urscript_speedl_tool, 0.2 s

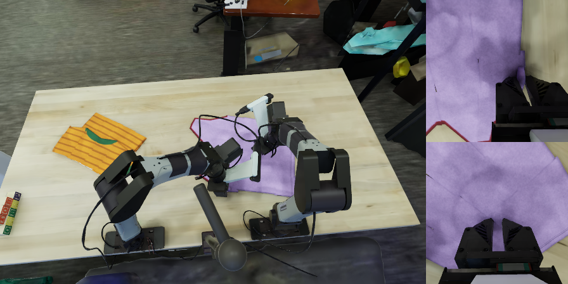R 186 837 427, -12 96 24, 84 -3 54, 16. L 35 834 268, 25 97 -6, -15 -3 -99, 11. Camera 851, -1 87 48, 100 1 0

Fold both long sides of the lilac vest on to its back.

speedl(in_tool([0.000, 0.003, 0.001, 0.09, -0.01, -0.38]), a=5) # right
rq_move(213) # right
speedl(in_tool([0.056, 0.047, 0.014, 0.11, -0.02, -0.35]), a=5) # left
rq_move(255) # left
